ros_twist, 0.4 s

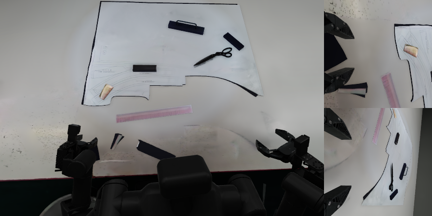R 270 -425 227, 74 35 -57, 42 -91 -2, 108. L 319 446 78, 53 -10 -84, -23 -97 -3, 76. Camera 52 52 1141, 37 -1 -93, -4 -100 -1

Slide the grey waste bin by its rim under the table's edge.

right_twist: {linear: {x: 0.000, y: 0.000, z: 0.000}, angular: {x: 0.00, y: 0.00, z: 0.00}}
right_gripper: {position: 0.108}
left_twist: {linear: {x: -0.282, y: 0.034, z: 0.008}, angular: {x: -0.02, y: -0.14, z: 0.39}}
left_gripper: {position: 0.076}
